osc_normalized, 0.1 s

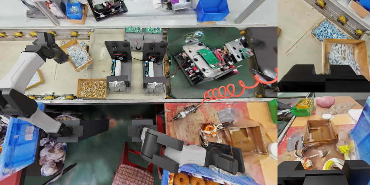R -89 -667 163, 1 -84 -55, -100 0 -1, 37. L 468 254 174, 47 27 -84, 62 -78 10, 5. Camera 82 -227 853, 23 0 -97, -1 -100 0

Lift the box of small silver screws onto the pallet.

[0.000, 0.000, 0.000, 0.000, 0.000, 0.000, 0.01, 0.027, -0.068, -0.011, 0.008, 0.001, -0.085, 1.00]
